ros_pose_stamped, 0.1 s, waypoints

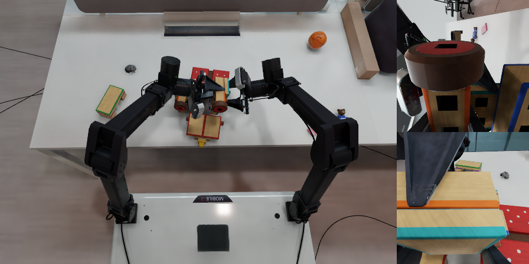R 389 -42 166, 1 95 -32, 100 -1 -2, 63. L 375 -23 211, -2 -98 -20, -2 20 -98, 31. Camera -42 57 907, 36 -1 -93, -1 -100 1
right_pose: {position: {x: 0.3891, y: -0.0416, z: 0.1664}, orientation: {x: -0.582, y: -0.567, z: -0.410, w: 0.414}}
right_gripper: {position: 0.0631}
left_pose: {position: {x: 0.3751, y: -0.0230, z: 0.2114}, orientation: {x: 0.001, y: -0.775, z: 0.631, w: 0.016}}
left_gripper: {position: 0.0311}

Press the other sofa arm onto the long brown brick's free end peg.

right_pose: {position: {x: 0.3897, y: -0.0420, z: 0.1662}, orientation: {x: -0.583, y: -0.566, z: -0.410, w: 0.414}}
right_gripper: {position: 0.0220}
left_pose: {position: {x: 0.3750, y: -0.0235, z: 0.2121}, orientation: {x: -0.001, y: -0.776, z: 0.631, w: 0.014}}
left_gripper: {position: 0.0397}
